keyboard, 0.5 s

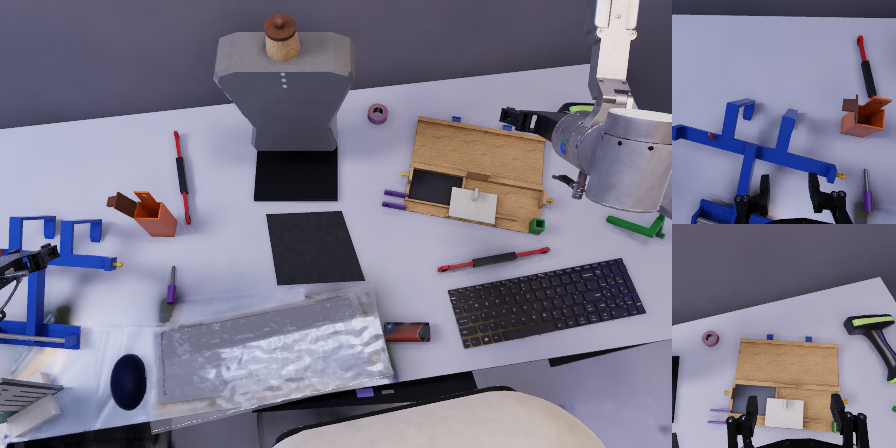R 282 534 388, 8 71 70, 99 0 -11, 70. L -454 649 226, -15 80 58, 98 2 22, 38. Camera 848, 0 92 39, 100 0 0

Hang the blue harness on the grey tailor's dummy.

L> a35 f48 s14 k5 e9 l1 x1
